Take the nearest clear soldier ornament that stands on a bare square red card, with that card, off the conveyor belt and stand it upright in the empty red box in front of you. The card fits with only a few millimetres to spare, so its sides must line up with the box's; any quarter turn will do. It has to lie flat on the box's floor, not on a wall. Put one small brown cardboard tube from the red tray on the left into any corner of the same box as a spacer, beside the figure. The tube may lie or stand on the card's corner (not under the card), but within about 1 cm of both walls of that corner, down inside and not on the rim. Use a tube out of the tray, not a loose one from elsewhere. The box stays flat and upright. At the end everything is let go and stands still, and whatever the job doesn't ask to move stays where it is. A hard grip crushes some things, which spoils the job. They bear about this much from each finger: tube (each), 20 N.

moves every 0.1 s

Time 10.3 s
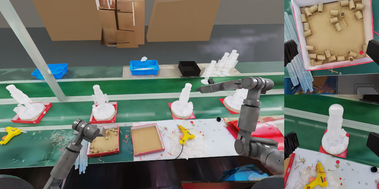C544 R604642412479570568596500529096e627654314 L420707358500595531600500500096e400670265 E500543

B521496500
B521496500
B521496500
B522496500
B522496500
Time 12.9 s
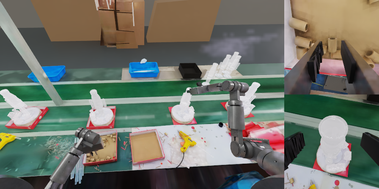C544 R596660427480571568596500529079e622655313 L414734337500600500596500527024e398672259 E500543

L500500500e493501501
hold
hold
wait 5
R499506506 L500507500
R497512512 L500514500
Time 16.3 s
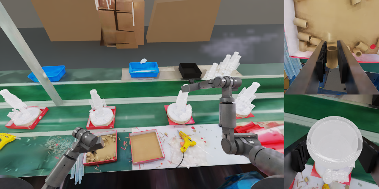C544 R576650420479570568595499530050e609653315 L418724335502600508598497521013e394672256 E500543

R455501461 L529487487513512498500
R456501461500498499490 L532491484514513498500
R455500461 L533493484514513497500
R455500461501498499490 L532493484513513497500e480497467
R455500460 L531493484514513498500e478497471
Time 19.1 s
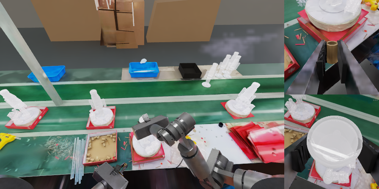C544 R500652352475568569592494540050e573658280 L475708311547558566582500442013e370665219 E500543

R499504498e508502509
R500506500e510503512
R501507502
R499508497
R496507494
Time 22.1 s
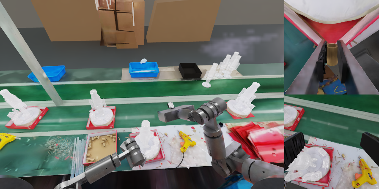C544 R535650370476571566595502532078e594661297 L488731326503600505583500444013e422661272 E500543

R521498514 L506505509493500505500e511485537
R510499506 L503503504496500502500e502493524
R502500501 L499499505
hold
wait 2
L498509500
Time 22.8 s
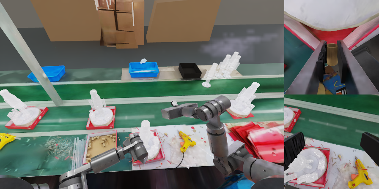C544 R539649372477571567595502531078e597661298 L489732328500600500583500444013e424657280 E500543

L497517499
L497521499
L498523500e494500510
L499518500e494500512
L498512501
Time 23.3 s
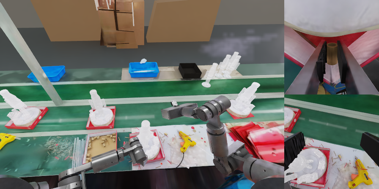C544 R539649372477571567595502531078e597661298 L488743328500600500582500443013e422658282 E500543

L499506500
hold
hold
hold
L500500500500501500509
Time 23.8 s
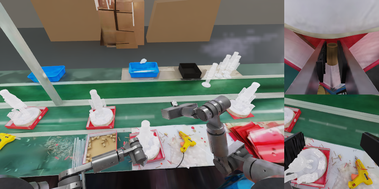C544 R539649372477571567595502531078e597661298 L488744328500600500582500443016e422657283 E500543

L500500500500501500509
hold
hold
hold
hold
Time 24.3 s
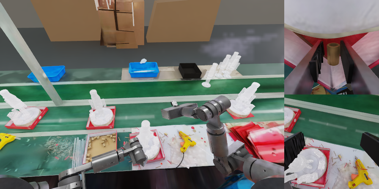C544 R539649372477571567595502531078e597661298 L488744328500600500582500443022e422657283 E500543

L500493500
L500486500
L500477500
L500469500
L498466499503500498523e486505506
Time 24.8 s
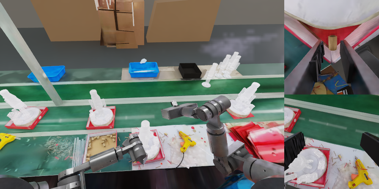C544 R539649372477571567595502531078e597661298 L488731327501600501582500443031e419659282 E500543

L497465497505499496523e479509503
L482470488509500494505
L470473479513500491500
L473486479511500492500
L480495484508500494500
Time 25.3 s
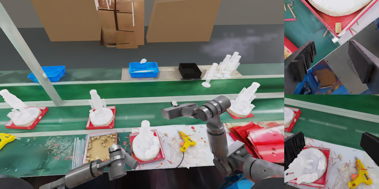C544 R539649372477571567595502531078e597661298 L479718321513598518582500443045e401668272 E500543

L489498491504500497500
L497501497
hold
hold
hold
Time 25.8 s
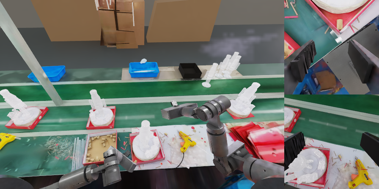C544 R539649372477571567595502531078e597661298 L476717319515596522582500443045e396670269 E500543

hold
hold
hold
hold
hold
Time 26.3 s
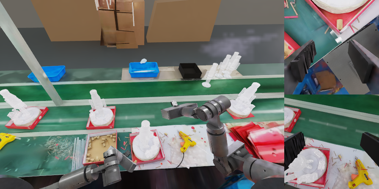C544 R539649372477571567595502531078e597661298 L476717319515596522582500443045e396670269 E500543

hold
hold
hold
hold
hold
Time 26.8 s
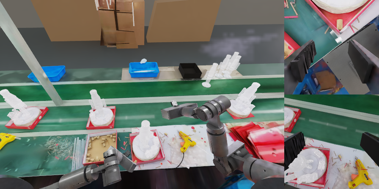C544 R539649372477571567595502531078e597661298 L476717319515596522582500443045e396670269 E500543

done
